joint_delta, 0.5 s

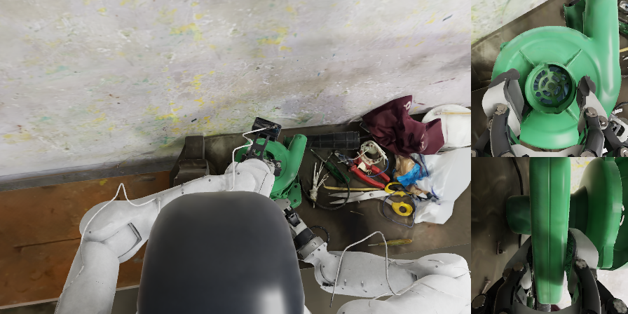R joints -45 -34 -18 -94 -140 50 35, 367 -159 80, 83 55 -4, 5 0 100, 32. L joints 22 -89 -16 -87 45 52 -69, 460 -128 213, 55 -25 -79, -42 -91 0, 63. Camera 56 -31 1208, 39 -2 -92, -6 -100 -1

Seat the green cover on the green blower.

R474505536500499490482468 L513496490500512494494459
